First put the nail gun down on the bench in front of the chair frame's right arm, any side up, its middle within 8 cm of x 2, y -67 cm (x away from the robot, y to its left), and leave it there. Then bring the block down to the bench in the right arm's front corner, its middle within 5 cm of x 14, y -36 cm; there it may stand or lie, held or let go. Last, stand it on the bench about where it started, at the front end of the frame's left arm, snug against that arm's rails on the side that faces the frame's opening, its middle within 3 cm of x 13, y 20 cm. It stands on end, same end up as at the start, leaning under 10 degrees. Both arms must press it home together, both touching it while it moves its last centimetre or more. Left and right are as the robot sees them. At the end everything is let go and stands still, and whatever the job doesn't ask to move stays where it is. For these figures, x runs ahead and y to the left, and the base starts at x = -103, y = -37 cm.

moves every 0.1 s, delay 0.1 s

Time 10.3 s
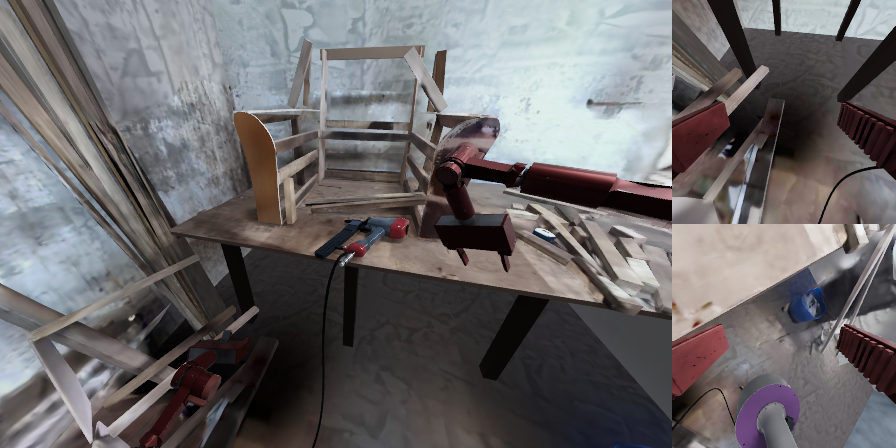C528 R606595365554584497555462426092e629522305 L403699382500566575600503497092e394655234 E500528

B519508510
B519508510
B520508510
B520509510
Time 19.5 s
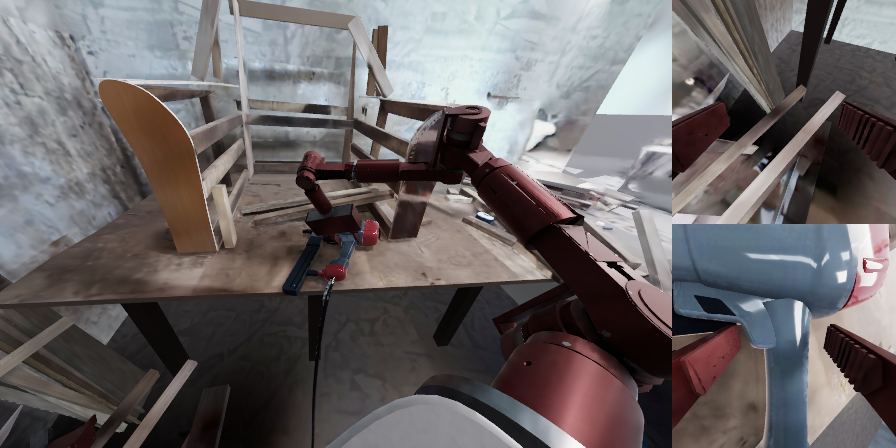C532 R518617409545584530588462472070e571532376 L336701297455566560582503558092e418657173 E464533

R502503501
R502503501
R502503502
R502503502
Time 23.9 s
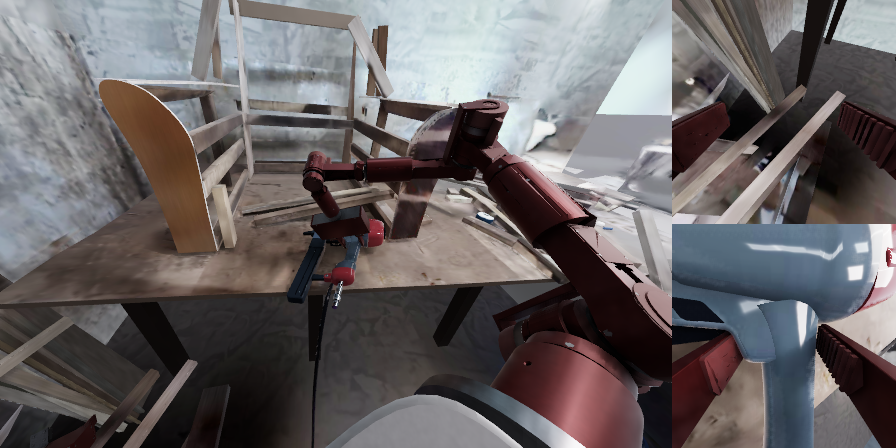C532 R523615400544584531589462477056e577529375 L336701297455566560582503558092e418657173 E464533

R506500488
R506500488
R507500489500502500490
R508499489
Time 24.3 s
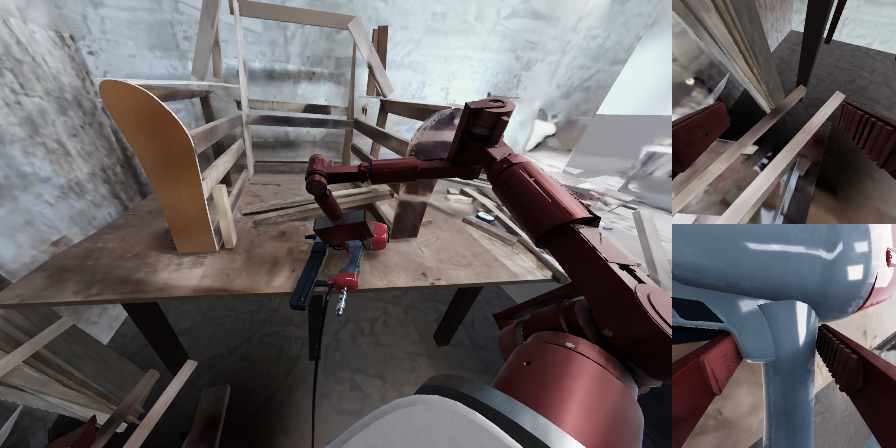C532 R526615395544584531589462476056e580528375 L336701297455566560582503558092e418657173 E464533

R508499488501502500490
R507500489
R509500491500503500490
R512500492500505500490
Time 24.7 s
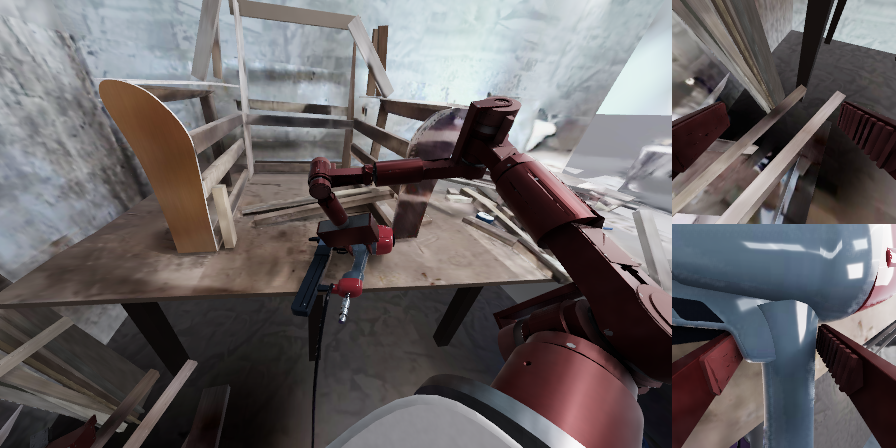C532 R529615390545584530589462474056e582528375 L336701297455566560582503558092e418657173 E464533

R513500493500506500490
R513500493500506500490
R511499493500505500490
R512499496500504500490
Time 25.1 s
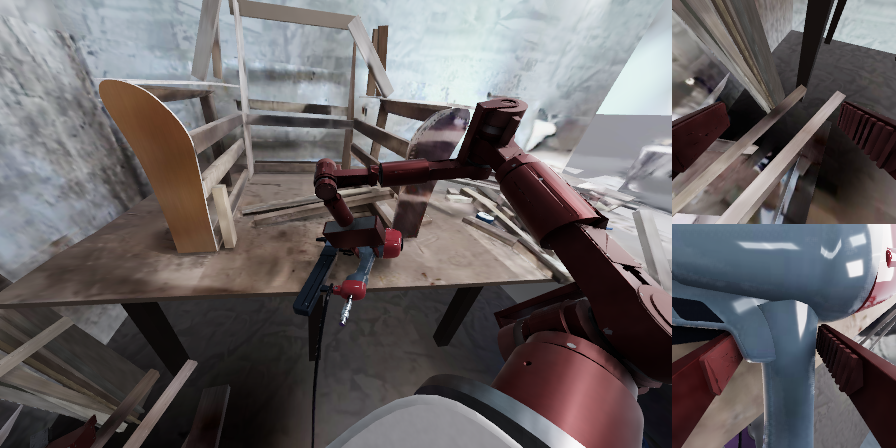C532 R534615387548584526586462467056e585528375 L336701297455566560582503558092e418657173 E464533

R514500498500503501490
R515500498500503500490
R514500497500503500490
R513500498500503500490
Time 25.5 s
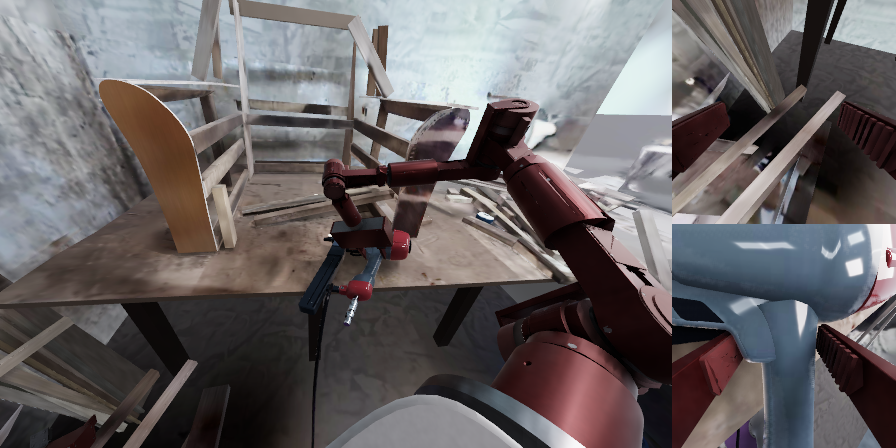C532 R540615386548584524585462463056e591528374 L336701297455566560582503558092e418657173 E464533

R513499499
R514500500
R514500500
R514500500500501500490
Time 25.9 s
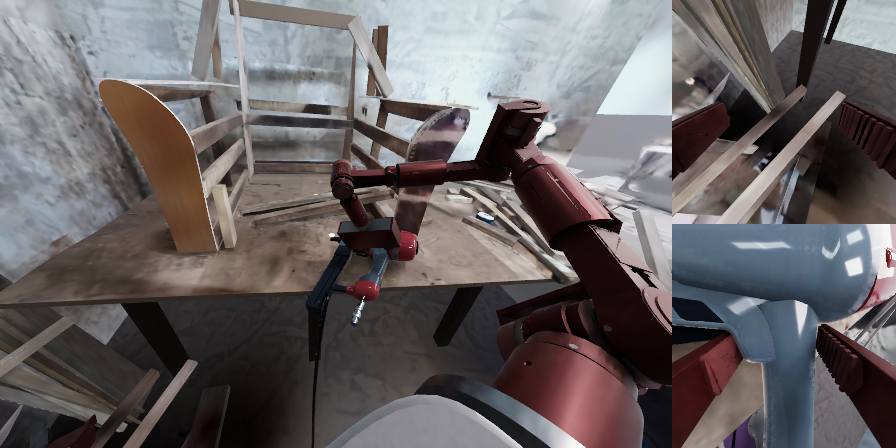C532 R546615386549584523584462461056e596528373 L336701297455566560582503558092e418657173 E464533

R513500500
R514499501
R514499501
R514500501
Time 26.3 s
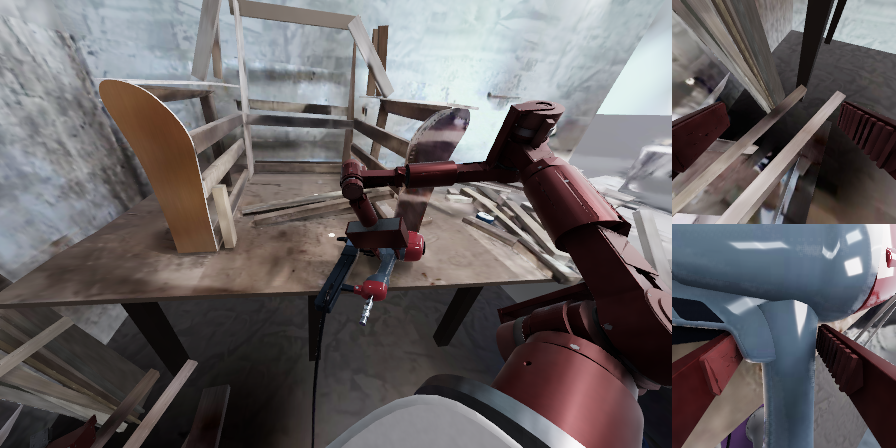C532 R551614387549584523584462460056e602528372 L336701297455566560582503558092e418657173 E464533

R514500501
R513500501500499500490
R513500501
R514500501500499500490
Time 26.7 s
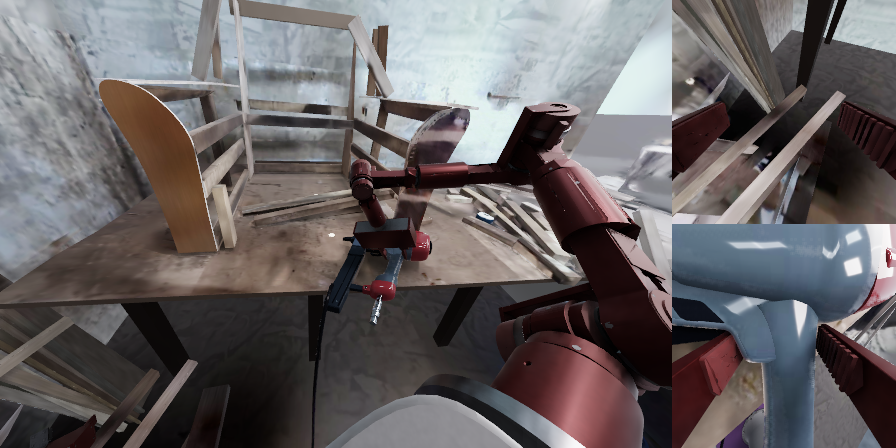C532 R557614387549584523584462461056e608528371 L336701297455566560582503558092e418657173 E464533

R515500502
R514500502500499500490
R513500501
R513499501500498500490
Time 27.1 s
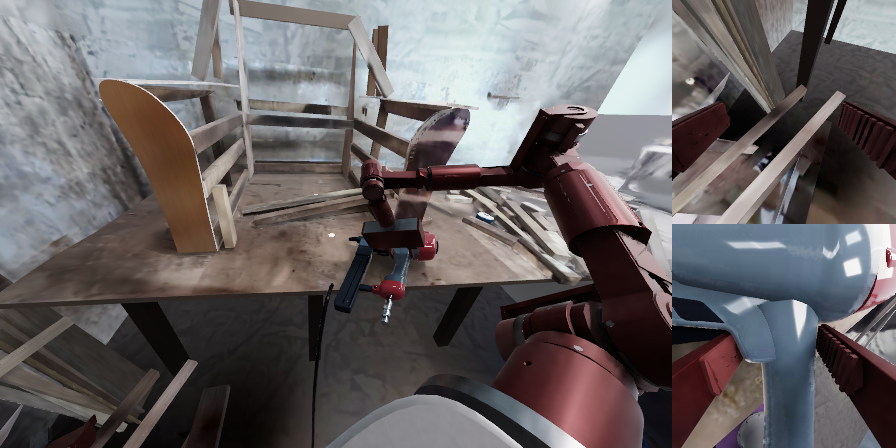C532 R563615388549584524584462462056e614529369 L336701297455566560582503558092e418657173 E464533

R514499501
R514500501500499500490
R514500501500499501490
R514500501
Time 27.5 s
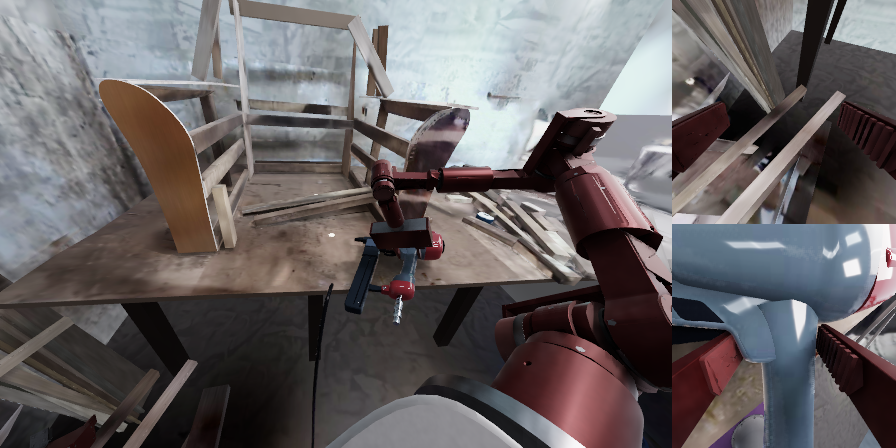C532 R569614389548584525585462464056e621530366 L336701297455566560582503558092e418657173 E464533

R514500501500499500490
R514500501500498500490
R513500501
R514500501500499500490e513499491
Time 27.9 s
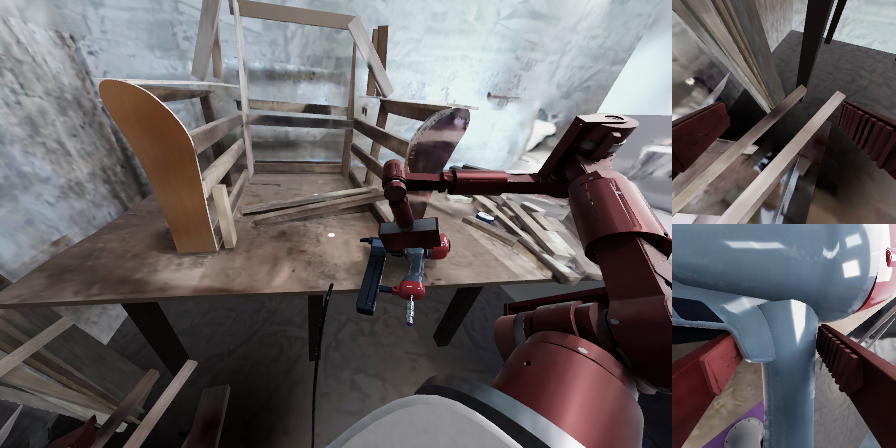C532 R575614389547584526586462466056e627531363 L336701297455566560582503558092e418657173 E464533

R513500502e513498491
R513499502500498500490
R514500502
R514500501500498500490
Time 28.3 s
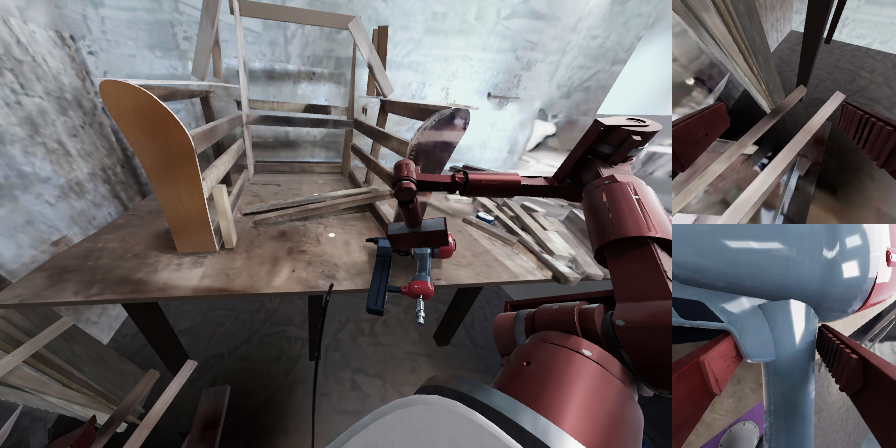C532 R581614390546584527587462468056e633532359 L336701297455566560582503558092e418657173 E464533

R513500501
R513500501500498500490
R513500502500498500490
R514500502500498500490
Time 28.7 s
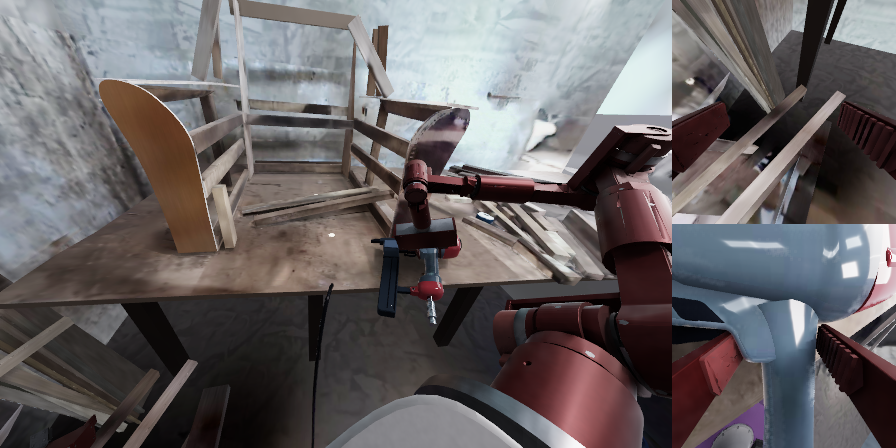C532 R586615391546584529588462471056e640535355 L336701297455566560582503558092e418657173 E464533

R514500502500498500490
R514500502e515504487
R513499502500498501490e514504487
R513499503
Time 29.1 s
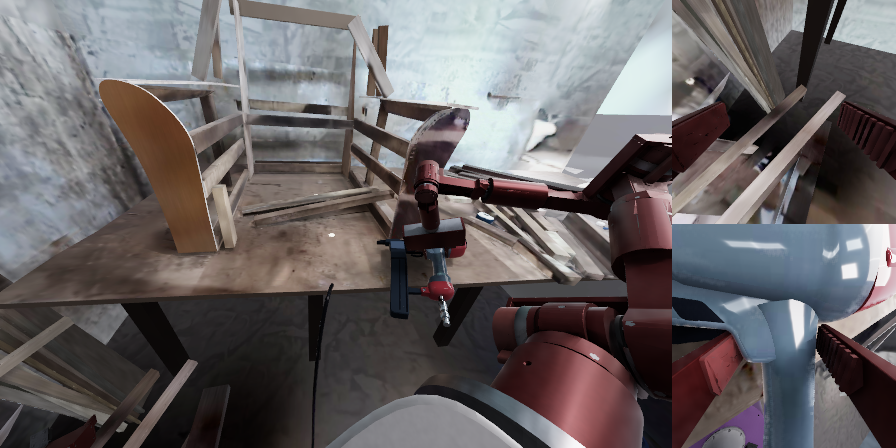C532 R592615392545584530589462474056e646538351 L336701297455566560582503558092e418657173 E464533

R513500503501498500490
R513500503501497500490
R513500502500497500490
R513499502500498501490
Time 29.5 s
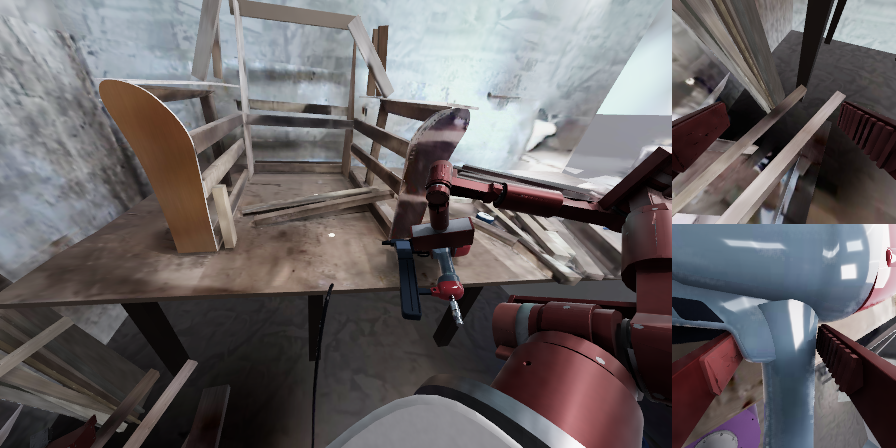C532 R598615393544584532590462478056e652543345 L336701297455566560582503558092e418657173 E464533

R512499503500498500490
R513500504500498500490
R513500504500497500490
R513500504501497501490
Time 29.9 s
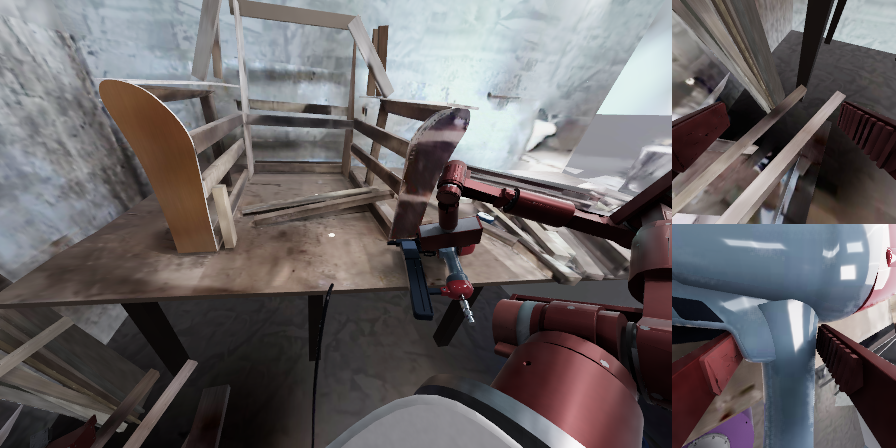C532 R603614394542584533590462481056e657550340 L336701297455566560582503558092e418657173 E464533

R512500503501498501490
R512500504500497501490
R512500505500496500490
R513500505501497500490
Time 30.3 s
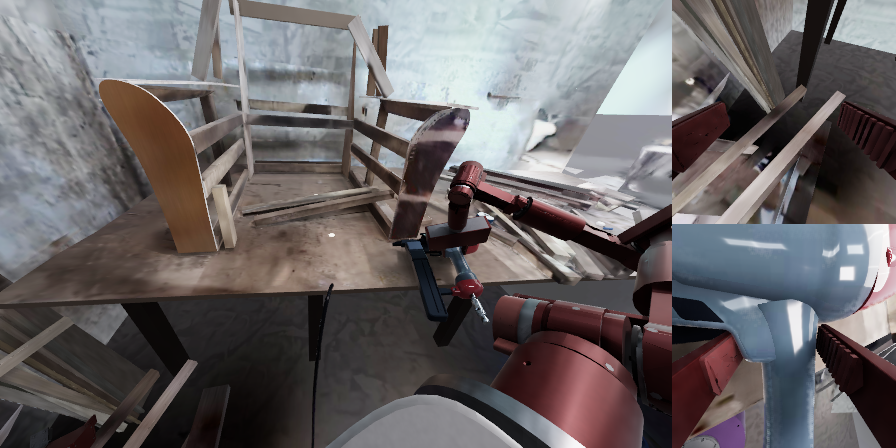C532 R609614396540584535591462486056e662559335 L336701297455566560582503558092e418657173 E464533

R512500506501497500490
R511500506500497501490
R511499506500496501490
R511499507501496500490
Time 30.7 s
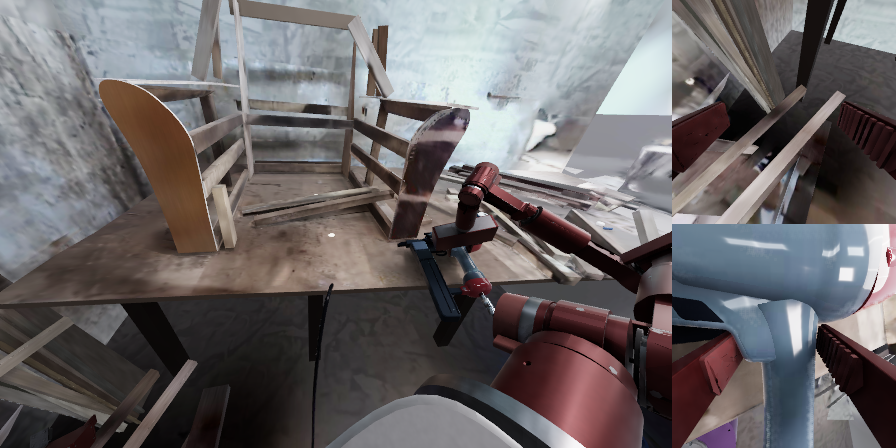C532 R614615398539584538592462491056e664570330 L336701297455566560582503558092e418657173 E464533

R511500508501496500490e500532491
R511500508501496501490e498532491
R510499508501496502490
R510499508501496501490
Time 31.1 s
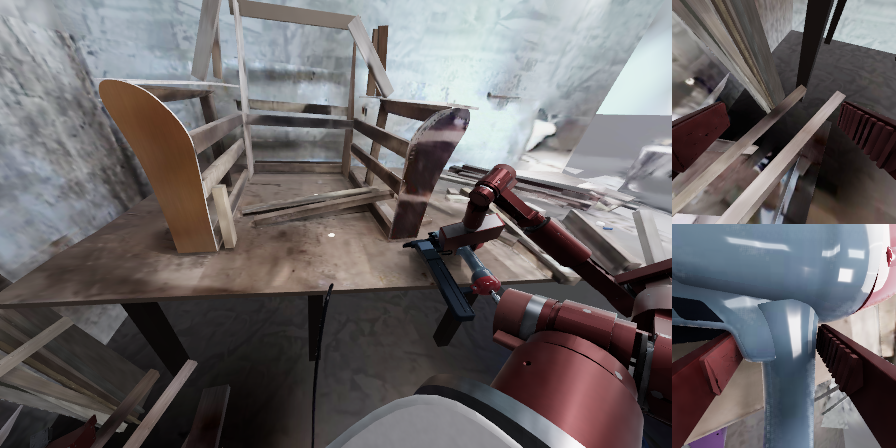C532 R620615401536584540592462497056e664582326 L336701297455566560582503558092e418657173 E464533

R510500509500496500490
R510499510500496500490
R510499510501495500490
R509500509501495500490
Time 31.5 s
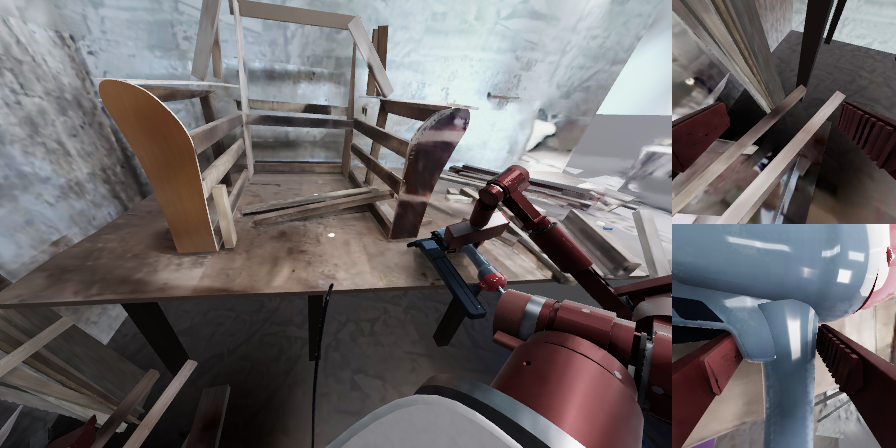C532 R624615404533584542592462503056e664589322 L336701297455566560582503558092e418657173 E464533

R508500510500496500490
R508500511500495501490
R509500511501495501490
R509500511501495500490
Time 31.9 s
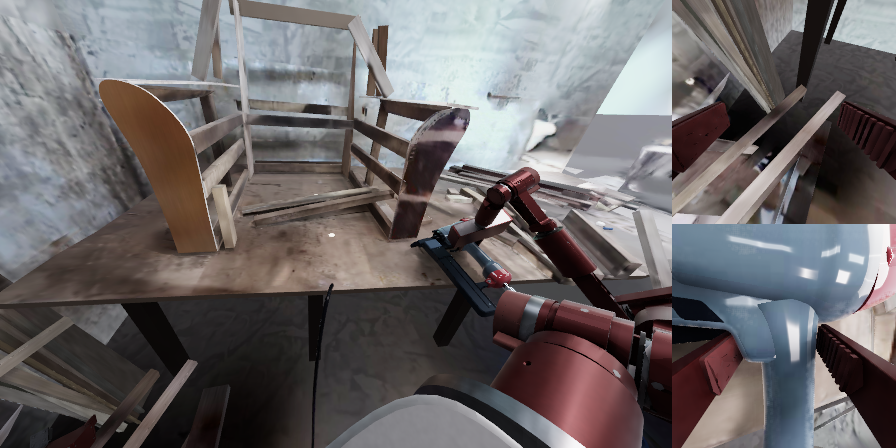C532 R628615408530585544592462510056e663593320 L336701297455566560582503558092e418657173 E464533

R507500511501495500490
R505500511501496500490
R505501511501496500490
R504501511501496500490
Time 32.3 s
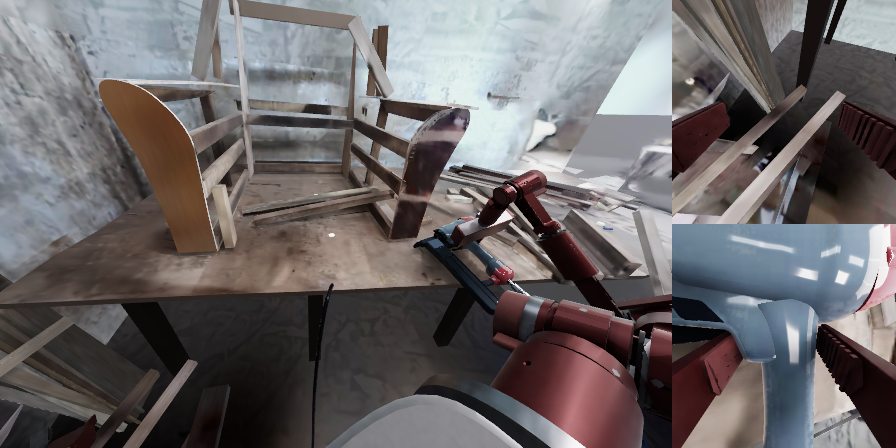C532 R631616413527585546591462516056e663595318 L336701297455566560582503558092e418657173 E464533

R503501510500497500490
R503500509500497500490
R502500508501496500490
R502500507501497501490
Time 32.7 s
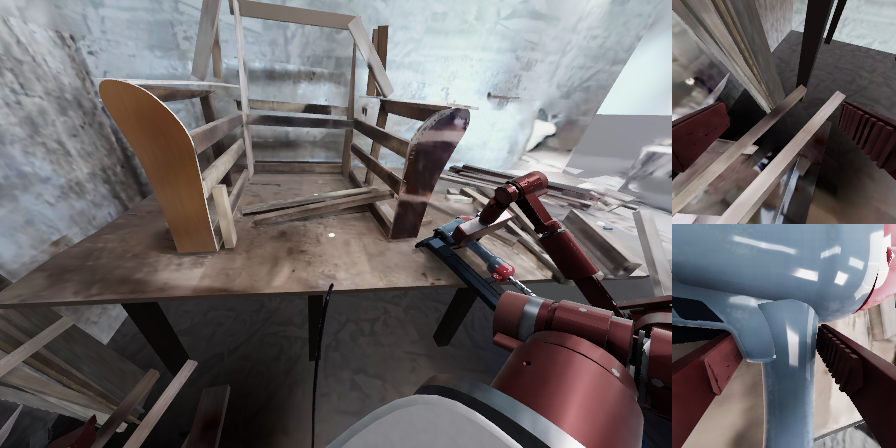C532 R633617416525585547590462521056e663595317 L336701297455566560582503558092e418657173 E464533

R502500505
R501501505501498500490
R500502504
R500502503
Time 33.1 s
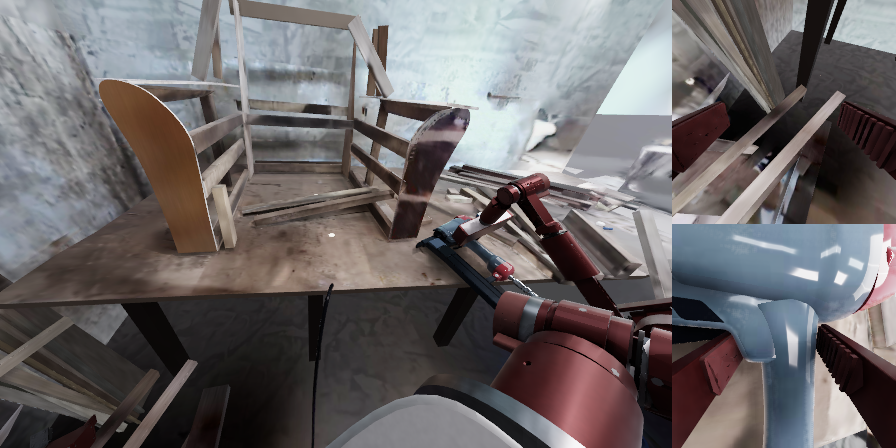C532 R634618418523585548590462524056e663596316 L336701297455566560582503558092e418657173 E464533

R500502504
R500501504501499500490
R500501503501498500490
R500502503
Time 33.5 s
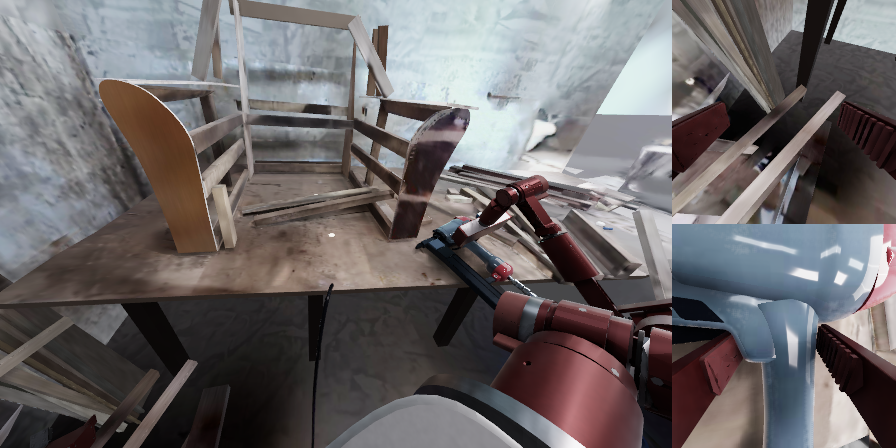C532 R634619419522585549589462525056e663596316 L336701297455566560582503558092e418657173 E464533

R500502503
R500501504500499500490
R500502503
R500502503501498500490
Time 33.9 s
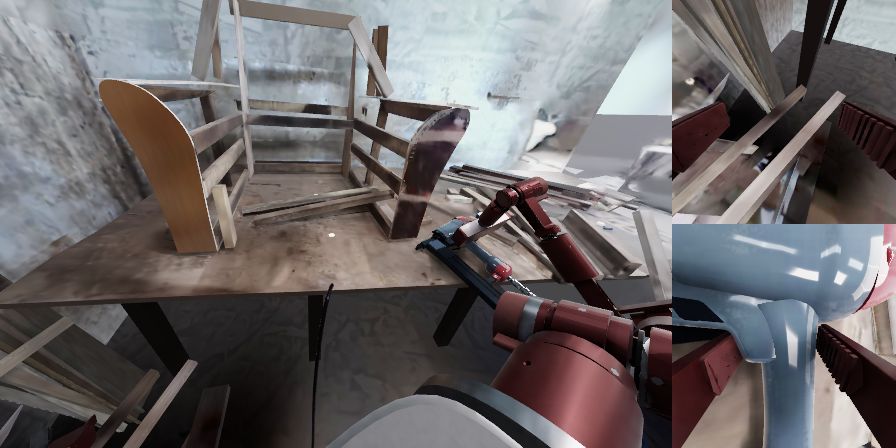C532 R634620420522585549589463525056e663597316 L336701297455566560582503558092e418657173 E464533

R500502503
R501502503
R500502502
hold
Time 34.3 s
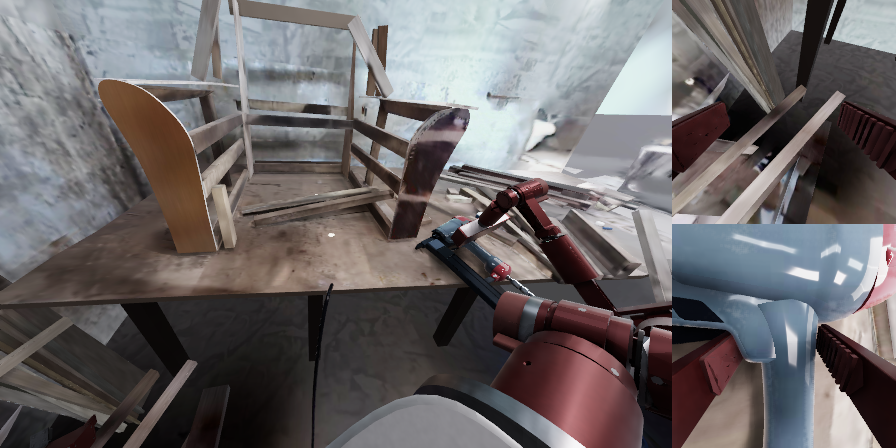C532 R634620421521584550589463526056e663597315 L336701297455566560582503558092e418657173 E464533

hold
hold
hold
R500500501500499500517 L500499500500500500460
R500500501500499500517 L500499500500500500460
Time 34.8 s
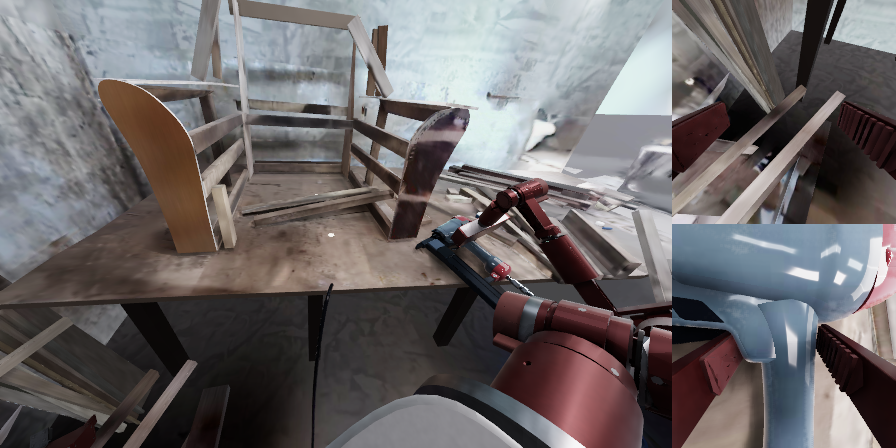C532 R634620422521584551589462526058e663597315 L336701297455566560582503558082e418657173 E464533

R500500501500499500511 L499500500500500500460
L500500501500500500460
L500499501500500500460
L500499500500500500475
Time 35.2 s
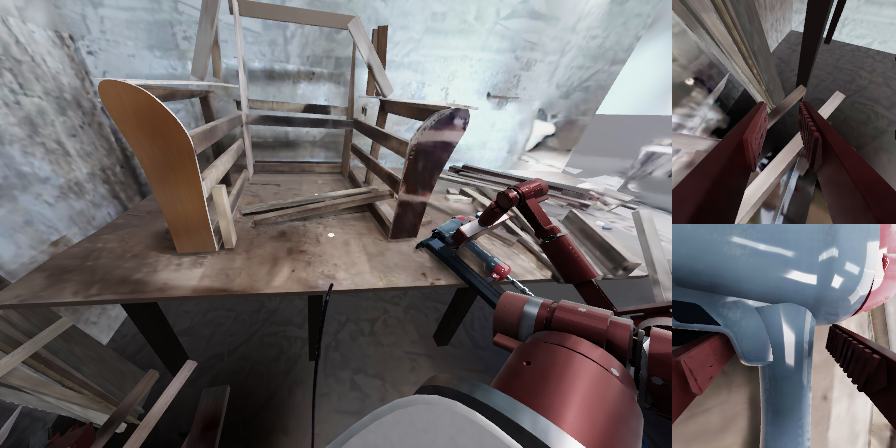C532 R634620422521584551589462527073e663597315 L336701297455566560582503558014e418657173 E464533

hold
hold
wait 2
R497489493 L503490504501501501500
R494479487 L507480508502501501500
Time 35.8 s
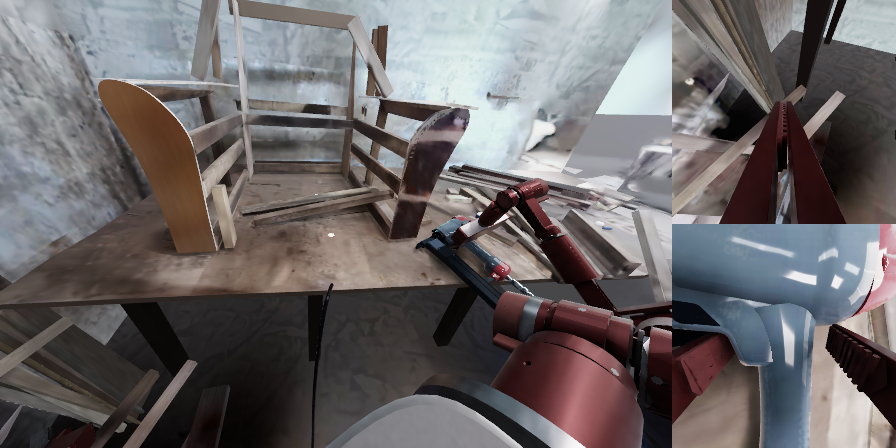C532 R634619422520583551588462527073e663597315 L336700297455566560582503558000e418657173 E464533

R490471484 L511468513504502501500
R488467482 L515460516505503502500
R477466483501496503500 L516457516504503502500
R467465484502492506500 L517454518504504502500
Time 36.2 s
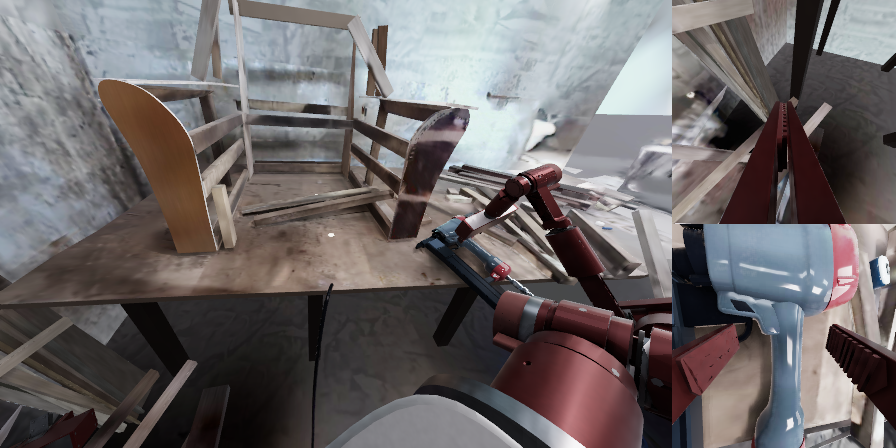C532 R629607415519584551588462528073e663594318 L341686302456561565583502555000e419657175 E464533

R461465486502491508500 L517453519505504502500
R458467488502491508500 L517455518505503502500
R456467488502490508500 L516455518505503502500
R457467488502489508500 L516455518505504502500
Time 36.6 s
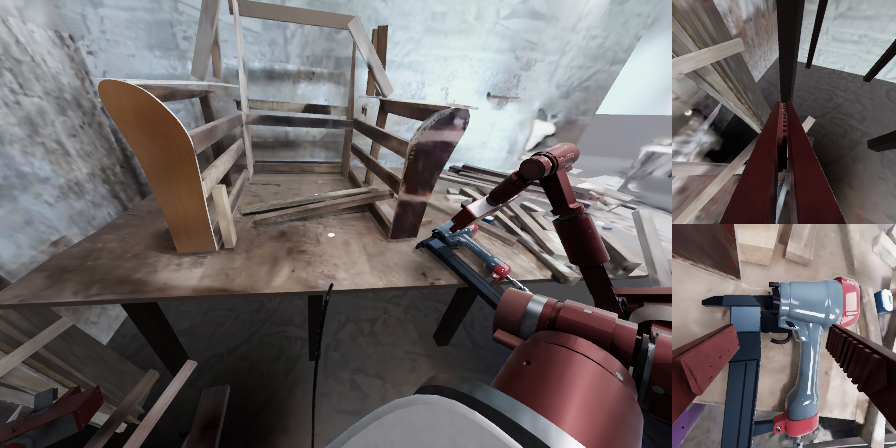C532 R612593409502584555587472540073e662590324 L348667310458555572586500551000e419657179 E464533

R456466487502489508500 L517453518505504502500
R455466487502490507500 L517453518505503502500
R457466487502490507500 L516454518505503502500
R457466487502490508500 L517454518505504502500
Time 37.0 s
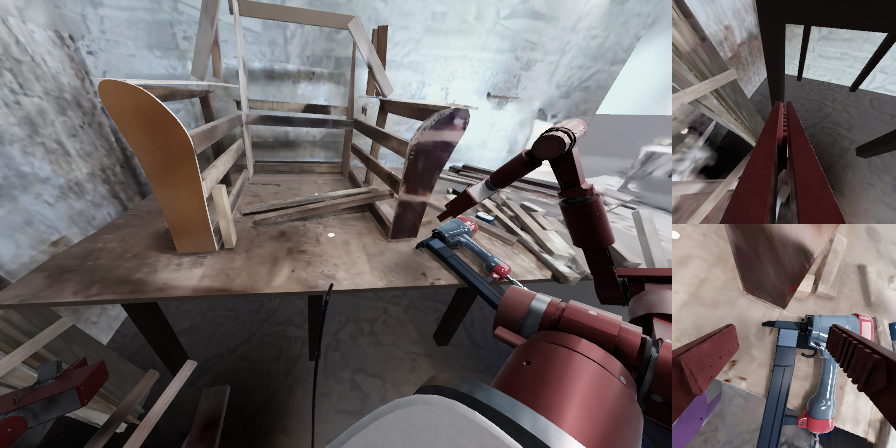C532 R593579403484582556583480553073e662581330 L355648318460549577589500546000e417656186 E464533

R456466487502490508500 L517452518505504503500
R456467487502490507500 L517452518505503502500
R457467487502490507500 L517454518505503502500
R457467487502490508500 L517453518505504502500e486492523
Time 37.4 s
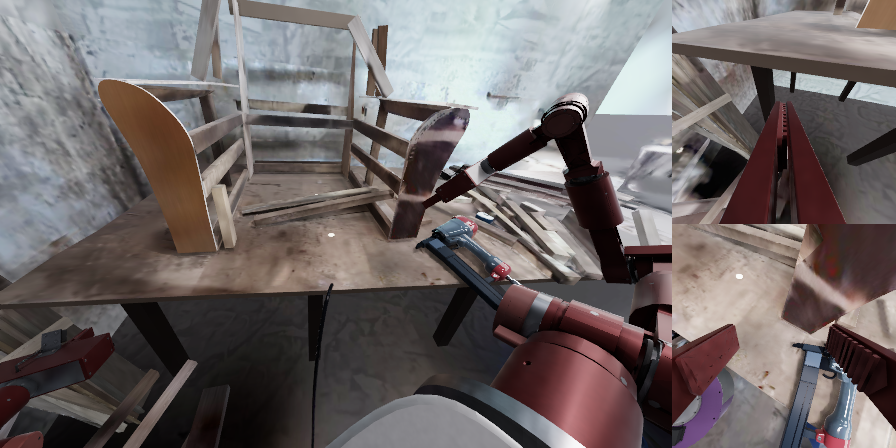C532 R574565397467577554575487565073e661569335 L363628325463542583591500541000e415654196 E464533

R457467487502490508500 L516453518505504502500e483491524
R456467486501489508500 L516452518506503503500
R456467486501490508500 L517453518505503502500
R456467486502490507500 L518453518505504502500e483485528
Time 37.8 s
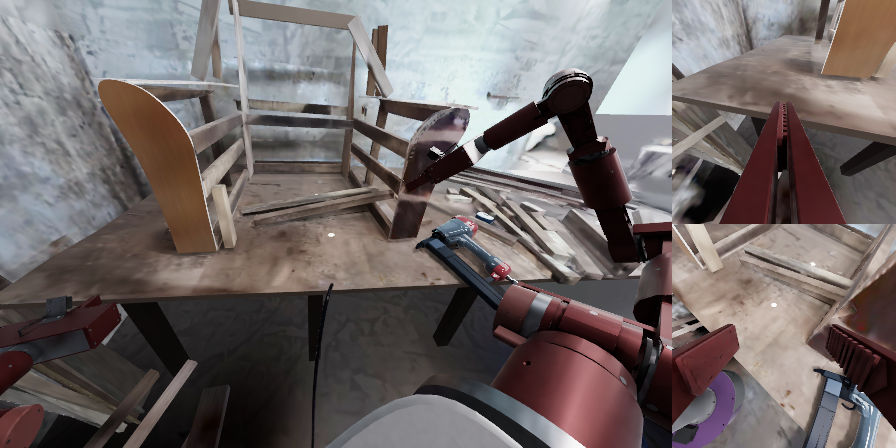C532 R555550391449571549565494576073e659557338 L370608333466535587593500537000e410650207 E464533

R458468486502490507500 L517453518505503502500e480484526
R459468487501490507500 L516455517505503503500
R467475490501492506500 L512464513504503502500
R475482492501494504500 L509474509503502501500
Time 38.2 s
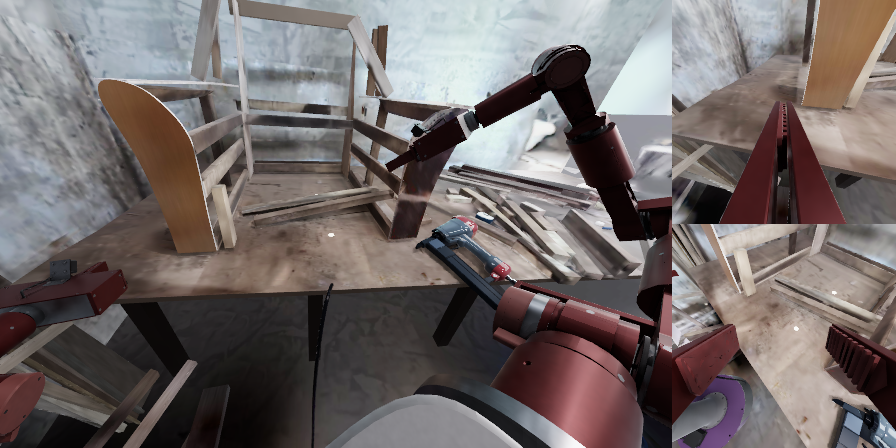C532 R537537385435563542554499584073e656546340 L376589340469527591595500532000e404644218 E464533

R487491495501497502500 L505486505e488492507
R497498499 L501496501e489496500
hold
hold
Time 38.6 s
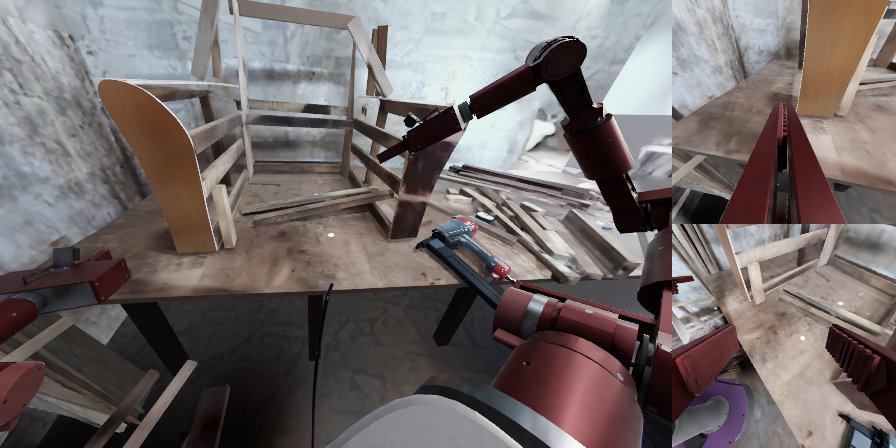C532 R532533384431560540550500587073e655542341 L379585342470525592595500531000e401642221 E464533

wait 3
R498498501e499497501
R493496504500497499500e495491504
R486493508500494498500e489485508
R477490512500492497500e482477513
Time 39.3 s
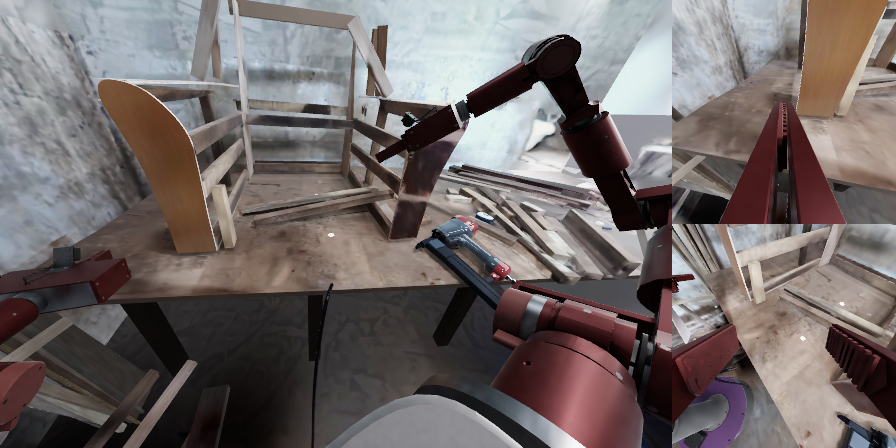C532 R530532385431561538548499588073e653540342 L379584342471525592595500530000e401642221 E464533

R468490516500489497500e475473517
R457490519500486497500e466471523
R448492522500485498500e458473528
R438497523499484499500e449478532
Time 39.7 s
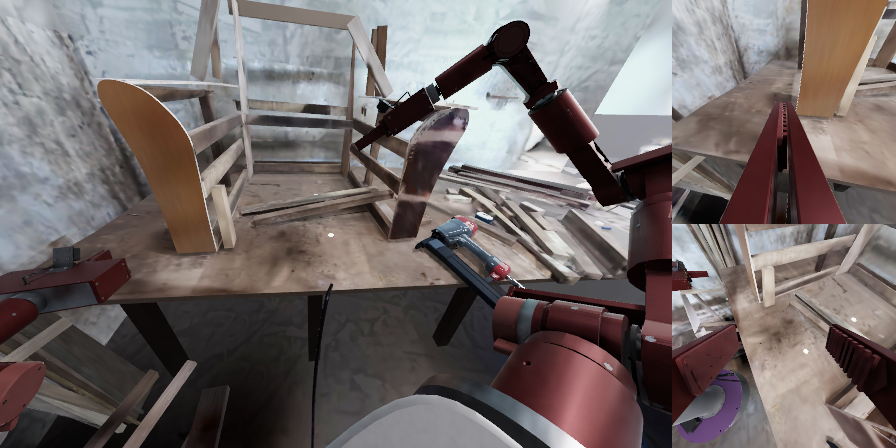C532 R515527393428564526531497595073e641529351 L379584342470525592595500531000e401642221 E464533

R429504523498483501500e442485535
R421512523497482503500e434494537
R418521522497483504500e431505536
R416530523496485506500e428516534
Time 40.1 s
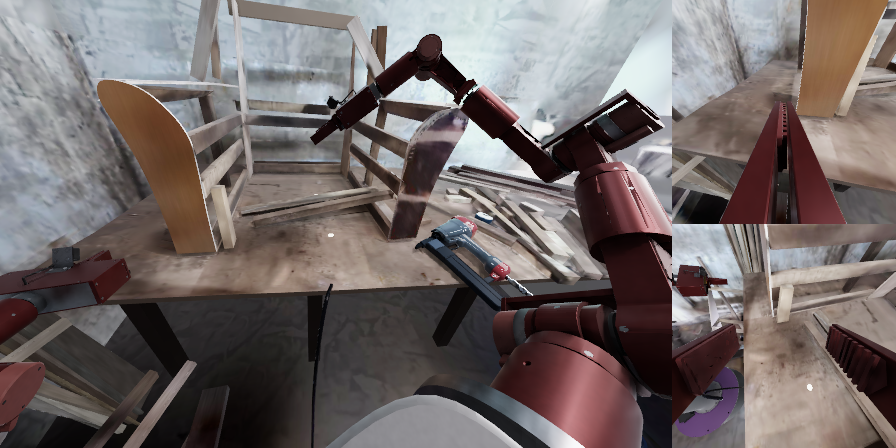C532 R484529403422562505505499600073e616525365 L379584342470525592595500531000e401642221 E464533

R417540519495486508500e429527530
R422546518494488509500e432535525
R428554515494491509500e436541518
R436558513493494509500e443544512
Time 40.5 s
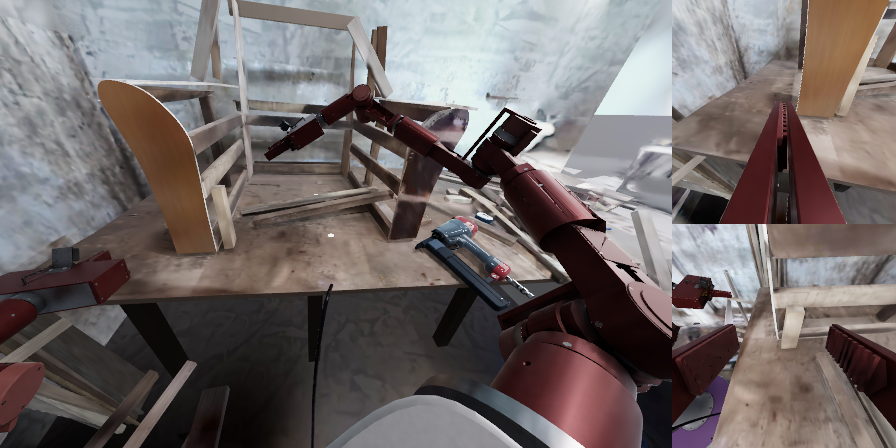C532 R449546412416551485485504599073e586536377 L378584342470525592595500531000e401642221 E464533

R445558508493496508500e450544506
R456555507494498507500e459541502
R466548504495499505500e467535499
R477537502496499504500e477526498
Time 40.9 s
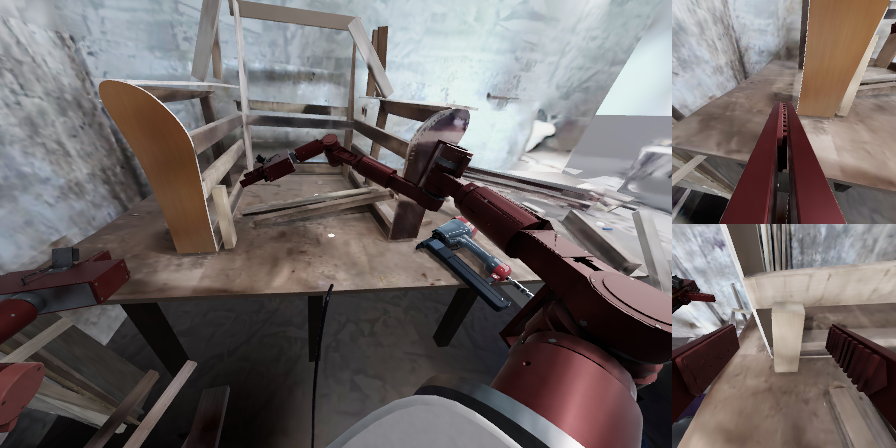C532 R427569416411540476479511597073e567553380 L378584342470525592595500531000e401642221 E464533

R487523500498500502500e487515498
R496508499e496505499
R500501500
hold
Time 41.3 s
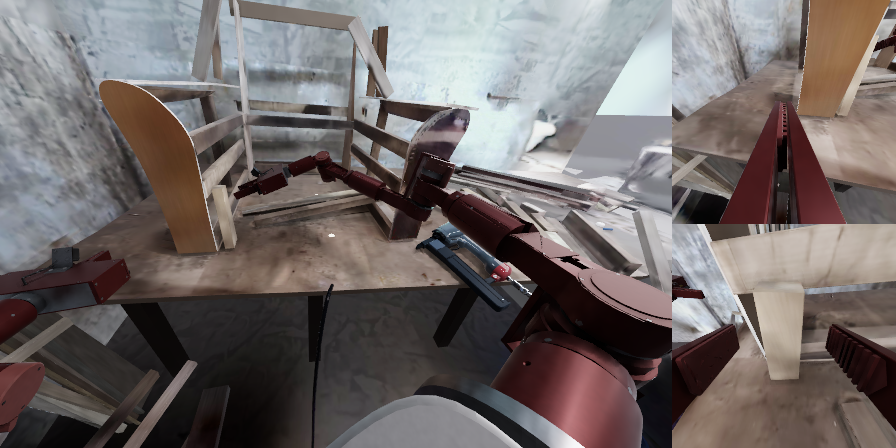C532 R422578416410536475478513597073e561560379 L378584342470525592595500531000e401642221 E464533

hold
hold
R494501498500500500515
R489503497500500500515
R489504496
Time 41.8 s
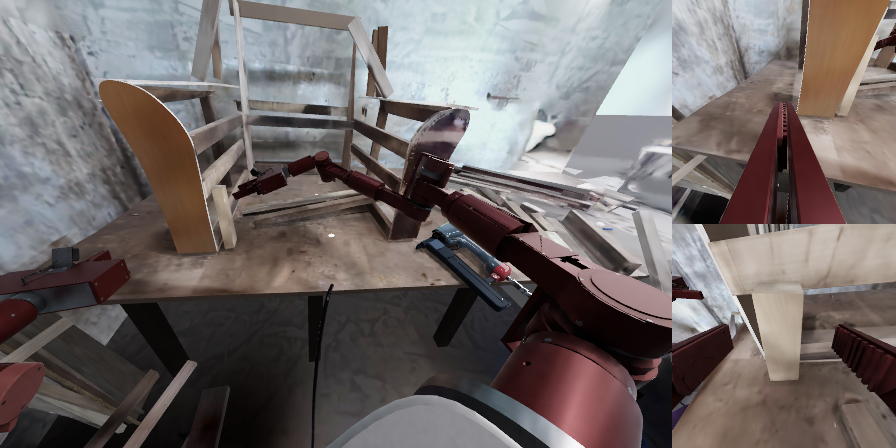C532 R421578416410536475478513597086e560560379 L379584342470525592595500531000e401642221 E464533

R493502497
R494501497
R492503497
R491503497
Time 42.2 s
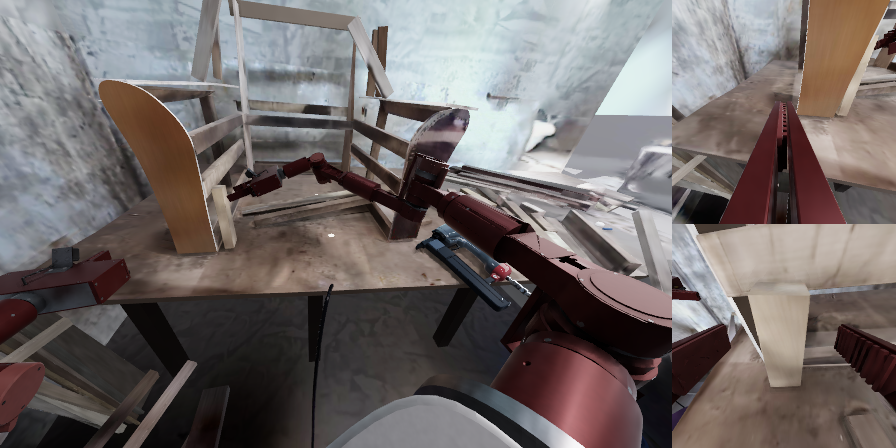C532 R417579414410536475478513597088e557560378 L378584342470525592595500531000e401642221 E464533

R492502497
R493502497
R494502498
R495502498500499500500
